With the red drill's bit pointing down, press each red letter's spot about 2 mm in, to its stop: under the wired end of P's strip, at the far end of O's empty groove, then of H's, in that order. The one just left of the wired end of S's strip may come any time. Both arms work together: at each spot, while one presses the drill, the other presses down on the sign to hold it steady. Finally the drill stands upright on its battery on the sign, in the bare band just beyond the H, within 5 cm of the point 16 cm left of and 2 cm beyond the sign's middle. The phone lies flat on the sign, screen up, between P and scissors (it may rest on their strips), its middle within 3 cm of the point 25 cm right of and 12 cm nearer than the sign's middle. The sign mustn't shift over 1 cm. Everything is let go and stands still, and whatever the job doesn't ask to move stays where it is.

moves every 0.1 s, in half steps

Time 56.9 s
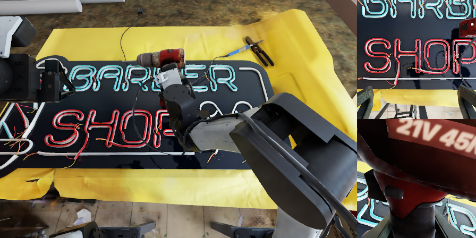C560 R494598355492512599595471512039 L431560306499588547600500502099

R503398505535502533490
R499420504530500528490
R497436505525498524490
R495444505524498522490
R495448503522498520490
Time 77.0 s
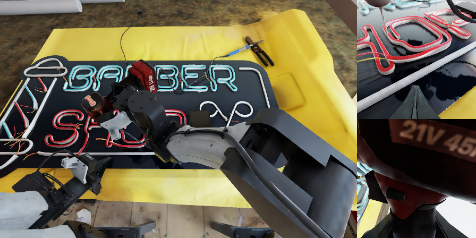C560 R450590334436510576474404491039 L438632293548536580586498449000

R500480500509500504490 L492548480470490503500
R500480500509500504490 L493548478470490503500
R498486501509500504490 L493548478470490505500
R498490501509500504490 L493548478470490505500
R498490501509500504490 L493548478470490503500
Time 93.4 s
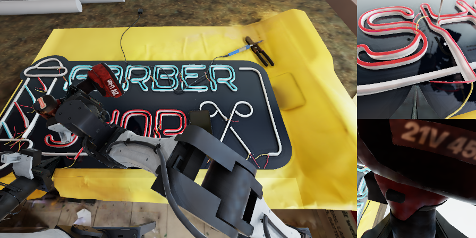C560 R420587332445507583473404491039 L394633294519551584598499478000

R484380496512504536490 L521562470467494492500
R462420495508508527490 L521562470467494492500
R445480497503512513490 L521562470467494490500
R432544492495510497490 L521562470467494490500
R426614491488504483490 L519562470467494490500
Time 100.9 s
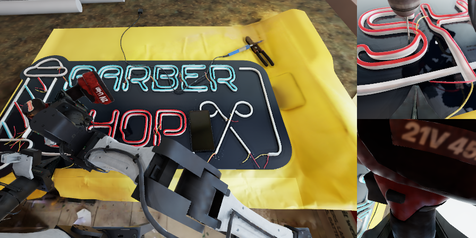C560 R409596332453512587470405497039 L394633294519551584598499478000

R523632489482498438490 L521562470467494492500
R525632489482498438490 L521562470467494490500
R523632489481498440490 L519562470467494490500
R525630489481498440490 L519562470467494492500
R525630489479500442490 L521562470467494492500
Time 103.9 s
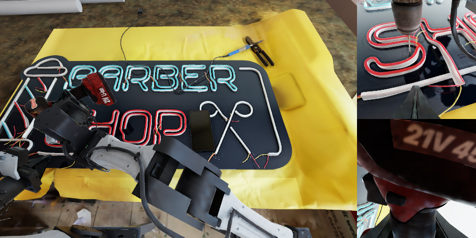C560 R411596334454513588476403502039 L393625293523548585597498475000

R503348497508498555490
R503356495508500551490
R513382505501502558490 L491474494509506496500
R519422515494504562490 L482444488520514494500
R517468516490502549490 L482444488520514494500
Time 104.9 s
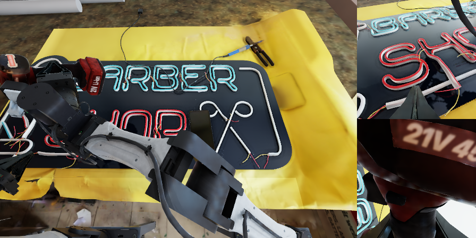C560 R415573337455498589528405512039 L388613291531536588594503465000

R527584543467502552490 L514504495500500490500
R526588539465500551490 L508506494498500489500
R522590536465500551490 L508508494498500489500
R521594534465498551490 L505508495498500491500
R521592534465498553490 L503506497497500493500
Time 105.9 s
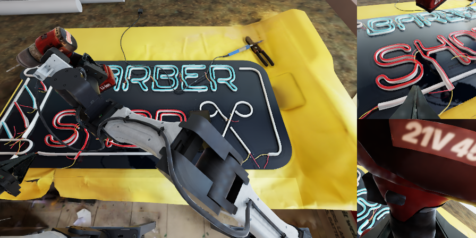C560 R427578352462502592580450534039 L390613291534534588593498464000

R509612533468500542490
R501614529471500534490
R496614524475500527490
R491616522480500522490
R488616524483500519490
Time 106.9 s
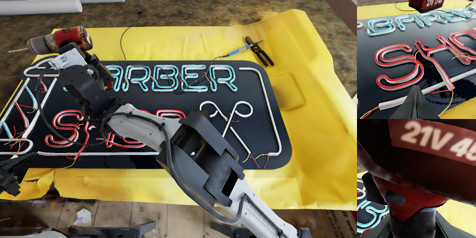C560 R428582357464503593590474536039 L389613291534534588593499464000

R495610519486502505490
R496604518488502505490
R496604518488502505490
R496604518488502505490
R496600516491502504490
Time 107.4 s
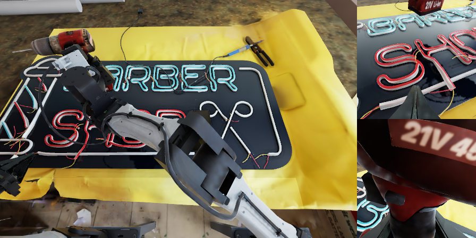C560 R428584357464505593590477536039 L389613291534534588593499464000

R497588512494500501490
R499562506
R498526501
R497492497504498507490
R497470495507498512490
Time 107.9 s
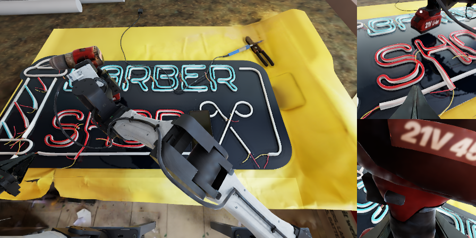C560 R428600359465513593590475537039 L389613291534534588593499464000

R497466495507498512490
R497466495508500510490
R499466496508500510490
R500466498508500510490
R500472500508502510490
R496476499508502510490
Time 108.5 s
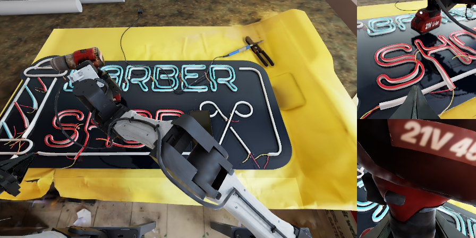C560 R428601359465513593589475537039 L389613291534534588593499464000

R491482502508504510490
R488492505506506510490
R488502505506506510490
R488510505506506510490
R489522504504504507490
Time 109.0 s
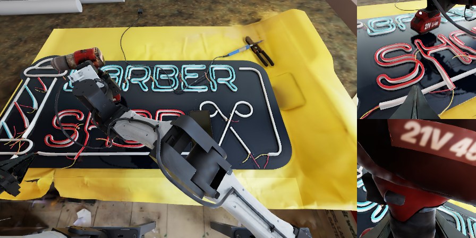C560 R428602360466514593590476536039 L389613291534534588593499464000

R489528502503504505490
R492532500500504500490
R492532500497504497490
R494540499496502493490
R494552499493502488490
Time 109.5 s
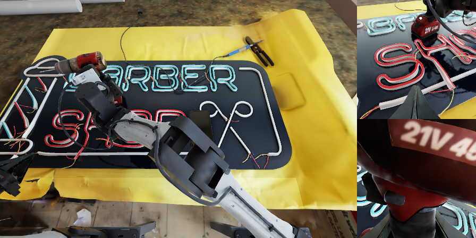C560 R428606360467516593590475536039 L389613291534534588593499464000

R495554497493502486490
R495562497492502484490
R495570495490502483490
R497576495490502481490
R497582493491502479490
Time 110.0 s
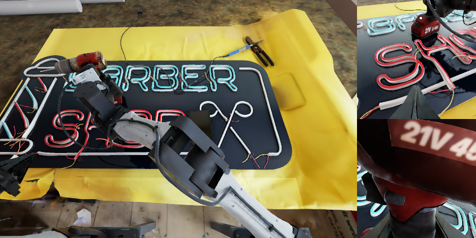C560 R428606360468517593590475536039 L389613291534534588593499464000

R497582493491500479490
R497588493489500477490
R499594494488500474490
R500596492488500474490
R500596492488500474490
R500596492488500474490
R500596492488500474490
R498596491488500474490
R499594494488500474490
R500594492487500476490
R502592492487498476490
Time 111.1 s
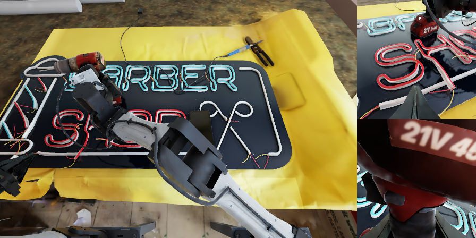C560 R428606360469516594591476534039 L389613291534534588593499464000

R504590493485498476490
R506588493485496476490
R506586493485496476490
R508586494485496476490
R508586494485496476490
R508584494485496476540
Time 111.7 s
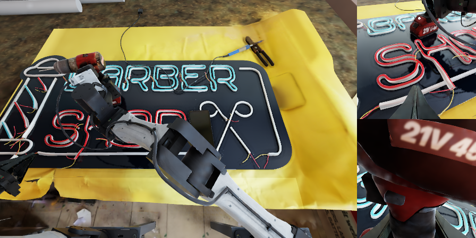C560 R427606360469515594591475534041 L389613291534534588593499464000

R508584492485498476540
R508584492485498476537
R512562491488500483500
R514538485490500489500
R518538477490502489500
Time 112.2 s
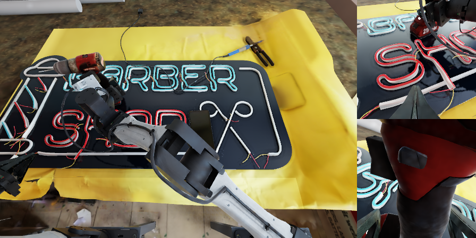C560 R427612359468517593589473536080 L389613291534534588593499464000

R523536462489502487500
R526532451489502485500
R535518440489504485500
R543500438491506486500
R544488463495510488500
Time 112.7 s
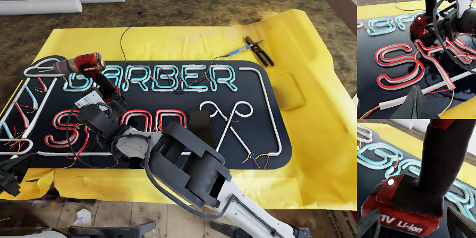C560 R430622347467528590585467541080 L389613291534534588593499464000

R542432463501510502500
R539380456507510512500
R537372449509508514500
R523364454512508519500
R512382476511508521500
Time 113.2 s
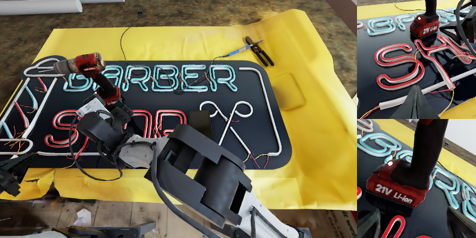C560 R436618338469531590583462542080 L389613291534534588593499464000

R512410495509508521500
R511428505508510518500
R513434507508510518500
R510430509508510518500
R511430507508508518500
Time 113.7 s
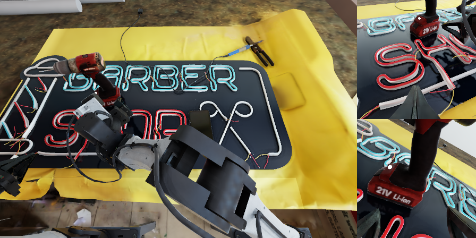C560 R437614336469530591584463540080 L389613291534534588593499464000

R509434506506508518500
R505444505507506516500
R501466504504504511500
R501492502
R500508502
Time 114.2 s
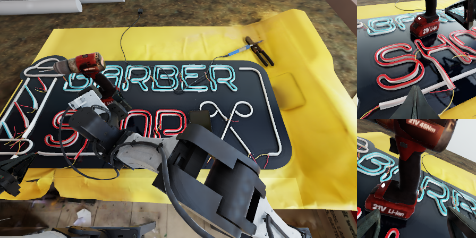C560 R438605337470524592588469536080 L389613291534534588593499464000

R498510500
R498510500
R498510500
R498510500
R498510500
R498508500
R498508500
R498508500
R498506501
R498506501
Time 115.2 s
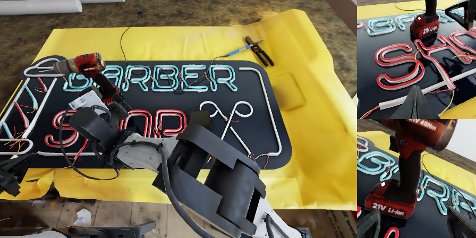C560 R438605337470524592588468536080 L389613291534534588593499464000

R498504500
R498504501
R498504501
R498504501
R496506499
R498506500
R500506500
R500506500
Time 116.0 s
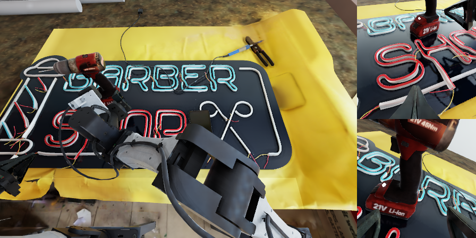C560 R437605337470524592588469537080 L389613291534534588593499464000

R500504500
hold
hold
hold
hold
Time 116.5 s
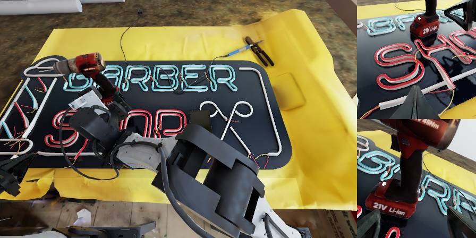C560 R437606337470525592587468537080 L389613291534534588593499464000

hold
hold
hold
hold
hold
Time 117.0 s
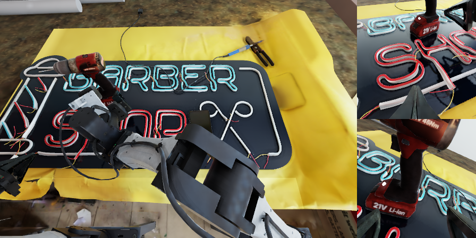C560 R437606337470525592587468537080 L389613291534534588593499464000

hold
hold
hold
hold
hold
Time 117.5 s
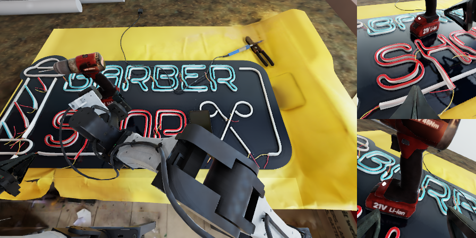C560 R437606337470525592587468537080 L389613291534534588593499464000

done
